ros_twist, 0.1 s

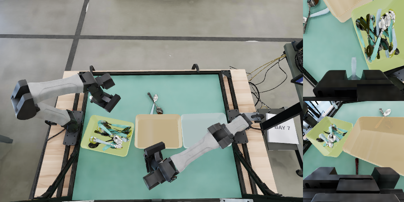R -190 34 44, 54 43 -72, 40 -89 -23, 37. L 115 299 111, -9 -13 -99, -84 54 1, 8. Camera -297 19 1019, 42 0 -91, -1 -100 -1

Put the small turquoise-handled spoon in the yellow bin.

right_twist: {linear: {x: 0.002, y: 0.000, z: -0.010}, angular: {x: 0.00, y: -0.02, z: 0.00}}
right_gripper: {position: 0.037}
left_twist: {linear: {x: -0.109, y: -0.053, z: 0.013}, angular: {x: -0.01, y: -0.02, z: 0.20}}
left_gripper: {position: 0.000}
